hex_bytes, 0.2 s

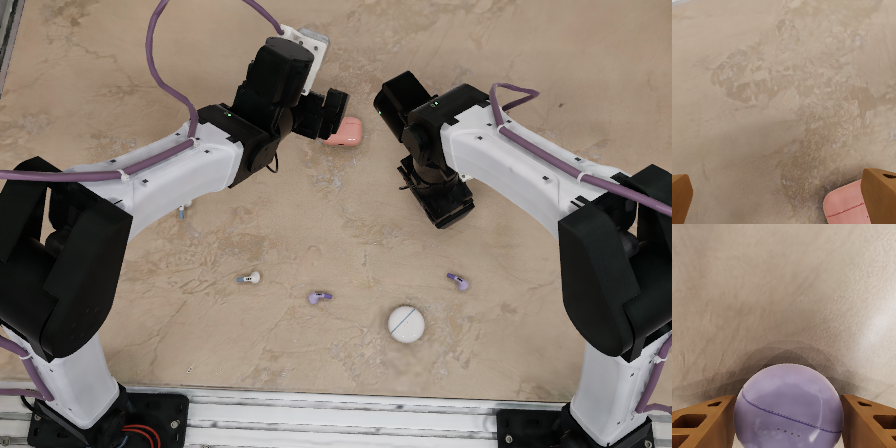R 151 785 301, 16 99 5, 50 -4 -87, 49. L -40 724 445, 24 66 71, 94 4 -35, 82. Camera 802, 1 95 31, 100 -1 0

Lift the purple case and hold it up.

7FF7FE80181A8057FB8B88008008008008008001BA
